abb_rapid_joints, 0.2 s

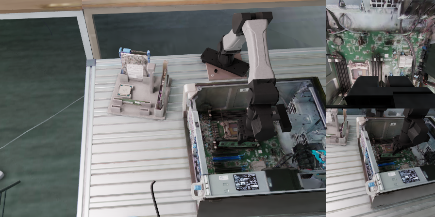R joints 34 121 97 -65 -6 -91, 354 207 69, -5 10 -99, 82 57 2, 0. Camera 1035 308 1119, -51 -30 -80, -50 86 0
MoveAbsJ [33.9,121.0,97.1,-65.1,-6.3,-90.9], vmax, fine, tool0;
g_MoveTo 0.1;

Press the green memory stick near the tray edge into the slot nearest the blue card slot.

MoveAbsJ [33.7,121.6,97.8,-65.7,-7.4,-91.3], vmax, fine, tool0;
g_MoveTo 0.0;
